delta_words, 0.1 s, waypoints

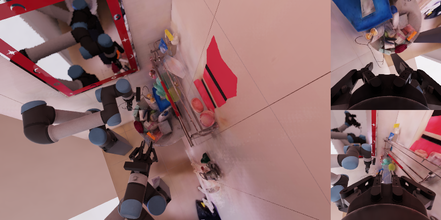R -83 882 85, 14 43 89, 98 -18 -7, 23. L -230 1214 402, -2 100 0, 3 0 -100, 85. Camera 1527, 0 96 27, 100 0 0

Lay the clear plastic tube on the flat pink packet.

R right 31 up 54 away 43 tipaway 0 close 23 L right 0
